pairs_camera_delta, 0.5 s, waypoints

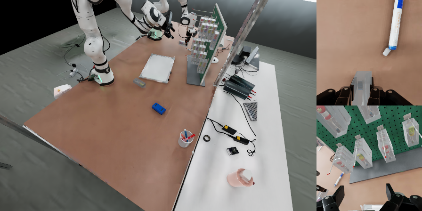R 143 -649 1153, 72 30 62, -17 95 -25, 79. L 385 -830 1699, -5 60 80, -53 66 -53, 27. Camera 876, 6 -60 -80

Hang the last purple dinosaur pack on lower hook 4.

R: position x=-4 y=-20 z=+90 rotation rx=-0.6 ry=+0.1 rz=+0.9 grip=-1 | L: position x=-17 y=-5 z=-49 rotation rx=-4.2 ry=-8.6 rz=-5.8 grip=-27
